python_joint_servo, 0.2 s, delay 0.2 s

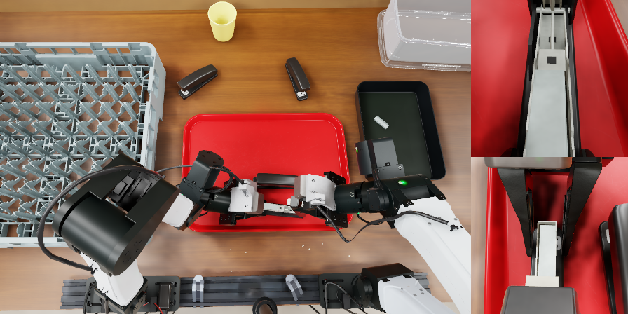R joints 7 68 33 -43 -44 -73, 176 -107 108, 4 71 -70, 100 -9 -3, 26. L joints -31 112 26 35 52 46, 183 -31 16, -11 -88 -46, -99 11 2, 29. Camera 64 30 785, 31 0 -95, -2 -100 0
right.servo_j([0.117, 1.187, 0.568, -0.750, -0.759, -1.266])
right.gripper.move(0.026)
left.servo_j([-0.547, 1.947, 0.447, 0.611, 0.914, 0.796])
left.gripper.move(0.029)

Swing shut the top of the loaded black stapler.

right.servo_j([0.248, 1.241, 0.454, -0.375, -0.793, -1.025])
right.gripper.move(0.025)
left.servo_j([-0.543, 1.945, 0.456, 0.594, 0.901, 0.821])
left.gripper.move(0.000)
